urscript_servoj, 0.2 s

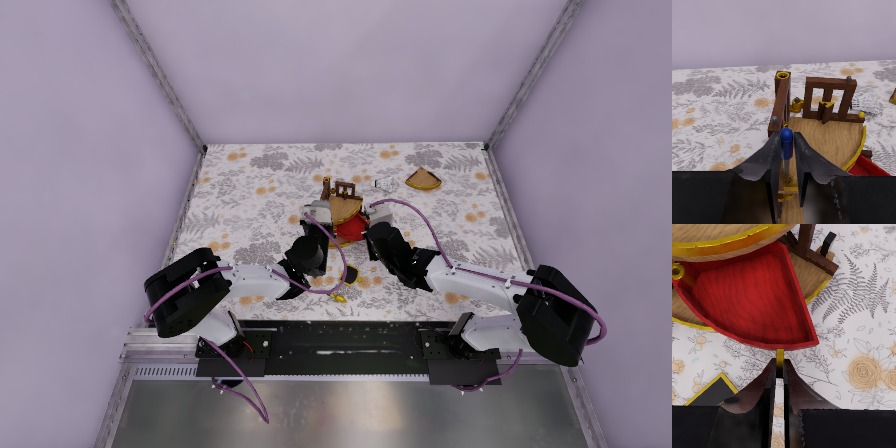R joints 50 77 37 4 25 17, 274 -73 102, 79 29 -54, 35 -94 1, 6. L joints -57 90 33 65 -52 6, 321 60 201, 99 -8 9, -8 -100 0, 10. Camera -121 10 858, 51 2 -86, 1 -100 -2
servoj([0.8734, 1.3448, 0.6462, 0.0619, 0.4336, 0.2962]) # right
rq_move(237) # right
servoj([-1.0009, 1.5704, 0.5726, 1.1374, -0.9097, 0.1107]) # left
rq_move(223) # left

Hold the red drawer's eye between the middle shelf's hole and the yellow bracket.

servoj([0.8809, 1.3635, 0.6753, 0.0761, 0.4590, 0.3050]) # right
rq_move(255) # right
rq_move(255) # left
